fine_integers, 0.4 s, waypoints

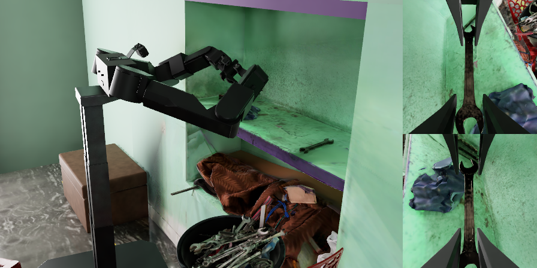R 553 -103 167, 44 73 -51, 77 -1 64, 20. L 550 2 172, 40 -76 -52, -77 3 -63, 33. Camera -327 -1708 626, 35 87 -34, 93 -37 0
55278,-10331,16741,-15723,-21446,-15008,2044,55043,202,17227,15050,-21575,14761,3325

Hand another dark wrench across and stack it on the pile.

56954,-21434,14585,-19707,-17802,-15000,0,50168,10249,18238,19271,-17313,16196,3397
